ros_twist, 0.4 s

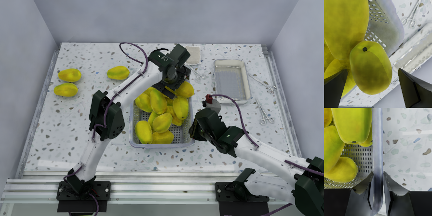R 221 -119 96, 65 26 -71, 2 -94 -33, 14. L 399 -68 147, 39 -16 -91, 73 -55 41, 84. Camera -159 7 962, 49 0 -87, 1 -100 0

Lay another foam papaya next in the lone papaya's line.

right_twist: {linear: {x: 0.000, y: 0.000, z: 0.000}, angular: {x: 0.00, y: 0.00, z: 0.00}}
right_gripper: {position: 0.000}
left_twist: {linear: {x: -0.002, y: -0.001, z: 0.000}, angular: {x: 0.00, y: 0.00, z: 0.00}}
left_gripper: {position: 0.084}
